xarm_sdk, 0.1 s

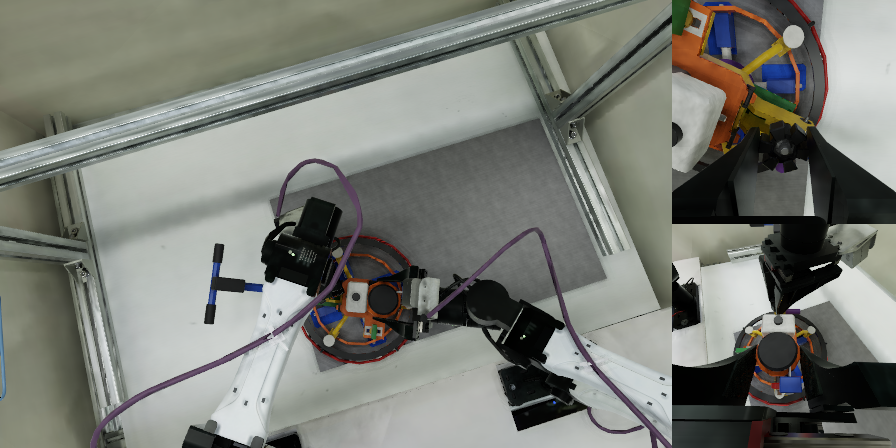R 231 -13 151, 37 89 -27, 92 -38 3, 62. L 272 93 130, 0 -1 -100, -5 100 -1, 40. Camera 233 70 956, 18 -5 -98, -28 -96 0
right.set_servo_cartesian([231.2, -13.0, 150.8, 174.4, -74.2, 72.9])
right.set_gripper_position(611)
left.set_servo_cartesian([271.8, 92.6, 129.7, -179.6, 0.1, -176.9])
left.set_gripper_position(397)

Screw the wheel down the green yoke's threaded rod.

right.set_gripper_position(211)
left.set_servo_cartesian([272.3, 91.1, 128.0, -180.6, 0.8, -203.6])
left.set_gripper_position(0)
